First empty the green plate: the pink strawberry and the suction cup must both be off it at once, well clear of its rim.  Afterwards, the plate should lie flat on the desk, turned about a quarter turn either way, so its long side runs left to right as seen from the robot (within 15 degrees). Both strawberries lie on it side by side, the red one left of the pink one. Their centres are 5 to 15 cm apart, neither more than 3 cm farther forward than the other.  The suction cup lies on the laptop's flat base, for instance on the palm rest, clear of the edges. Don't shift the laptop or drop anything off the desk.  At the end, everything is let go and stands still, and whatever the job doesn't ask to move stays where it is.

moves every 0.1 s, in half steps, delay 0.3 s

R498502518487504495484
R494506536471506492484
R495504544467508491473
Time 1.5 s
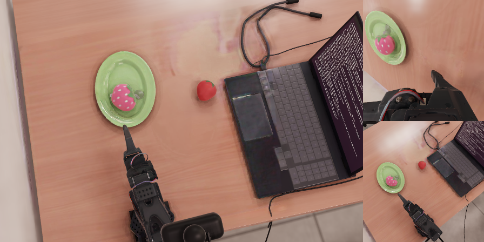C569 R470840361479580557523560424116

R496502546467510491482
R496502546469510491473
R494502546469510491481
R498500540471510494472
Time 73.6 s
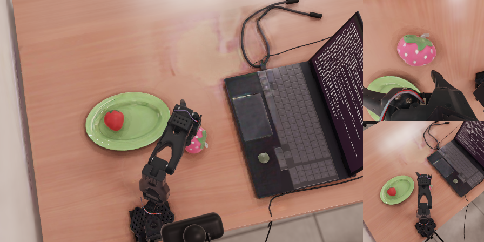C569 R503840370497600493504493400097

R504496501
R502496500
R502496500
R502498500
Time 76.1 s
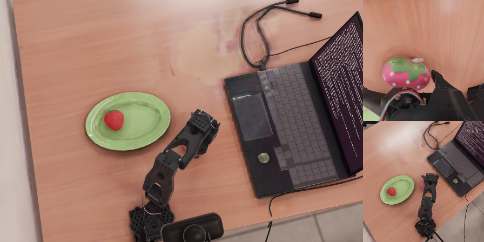C569 R510851366487597480510482402097

R502502500502500498460
R502502502500500498460
R500502500500500500460
R500500500500500500460
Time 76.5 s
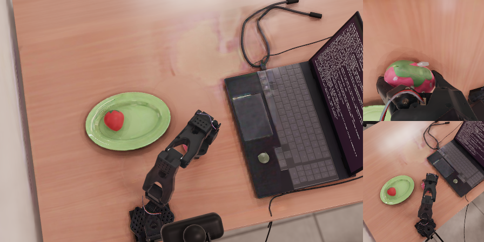C569 R510853366486597479511481402074

R500474500507500495490
R500448502512500490490
R470442518515496487490
R440450534513492486490
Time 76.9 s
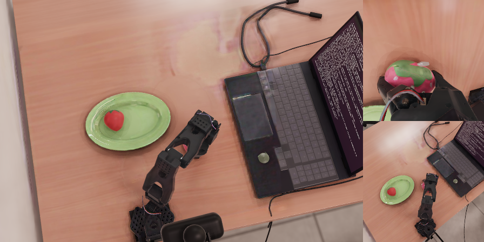C569 R510852367487597480510482402073

R431472536508488490490
R438494534506490493490
R438500534505490495490
R463500521503494497490
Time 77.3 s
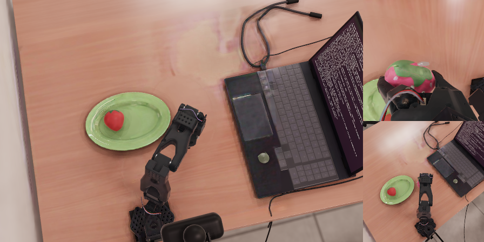C569 R502842371495599489513490401073

R464500523505494497490
R446502531507494497490
R441500535507492497490
R451508530504492499490
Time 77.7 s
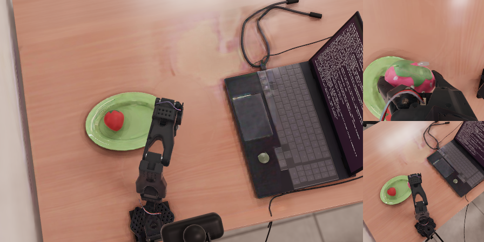C569 R492841376498600491519491402073

R458514526500494498490
R463516519498496500490
R479508512
R489514504496498499490
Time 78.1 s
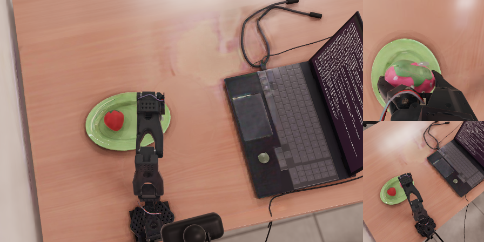C569 R481843382500600494524494403073

R493520503492500498490
R493520503492500498490
R493514503
R494514501496500499490
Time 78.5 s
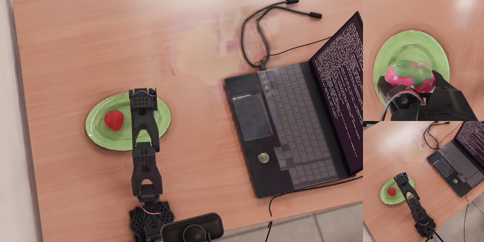C569 R478846384500600492525492404073

R496514499494500499490
R496514501496500499490
R496514501496500499490
R496510501
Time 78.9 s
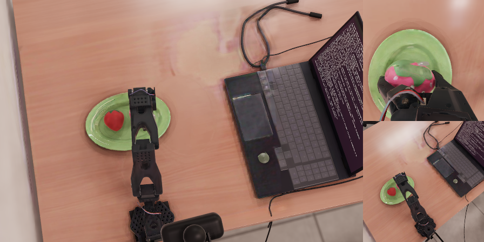C569 R477849384501599487525487404073

R498504502500500500522
R498502502500500500522
R498502502500500500519
R496502499500500500506
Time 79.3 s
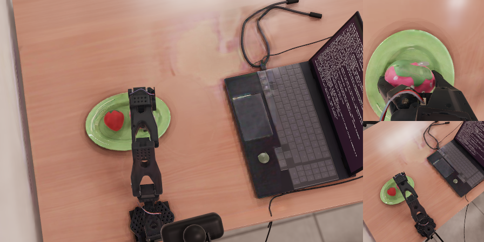C569 R477851384501599485525485404073

hold
hold
hold
hold
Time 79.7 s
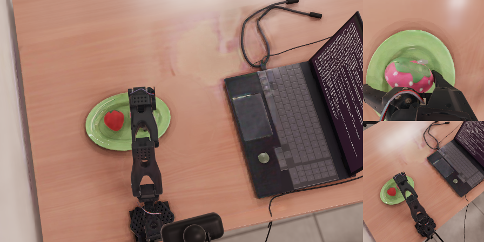C569 R477851385501599485525485404093

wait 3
R500478498508500502500
R503456497516500501500
R510436492524500503500
R518426483528500502500
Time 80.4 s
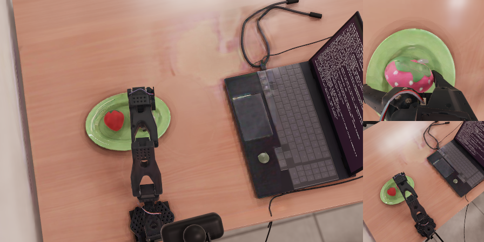C569 R477851384501599485525485404094

R538446475518500502500
R558474469506500499500
R549486472
R551492472
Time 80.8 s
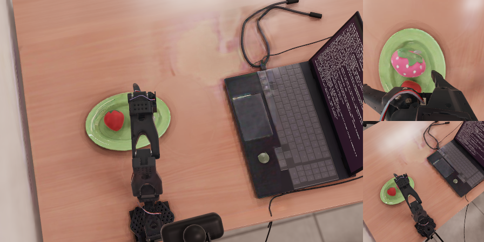C569 R479837382500600503525503403094

R556500469
R551500472496502499500
R528500483
R523500487
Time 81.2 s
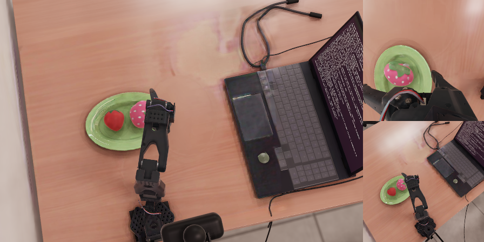C569 R490835376500600504526504403094

R528500485
R528502485
R521500488498500502500
R517500489
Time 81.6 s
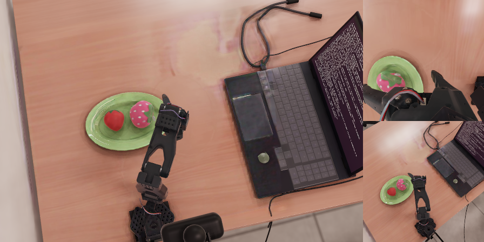C569 R497835373501600503525503403094

R514500491
R514500491
R516500491
R516500491
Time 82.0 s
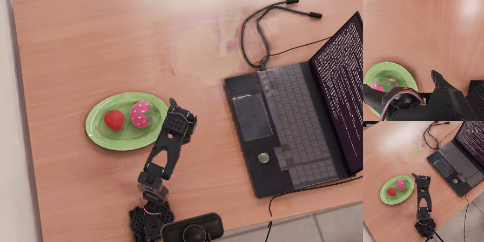C569 R501835371501600502525502403094

R509500494498500500500
R505500497
hold
hold
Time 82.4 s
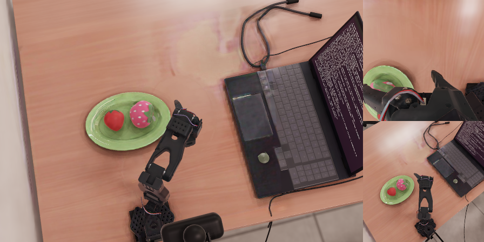C569 R504835370501600502525501403094

hold
hold
hold
hold
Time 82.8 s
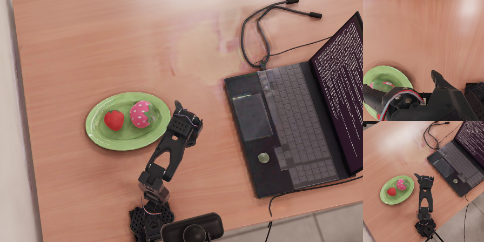C569 R504835369501600501525501403094

hold
hold
hold
hold
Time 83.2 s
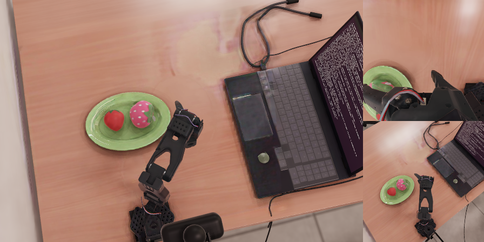C569 R504835369501600501525501403094

hold
hold
hold
hold
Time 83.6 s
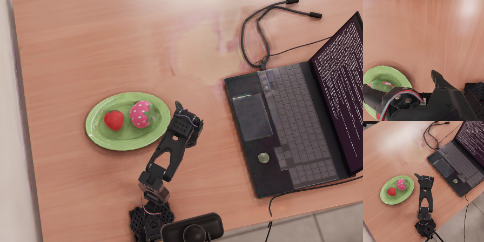C569 R504835369501600501525501403094

done
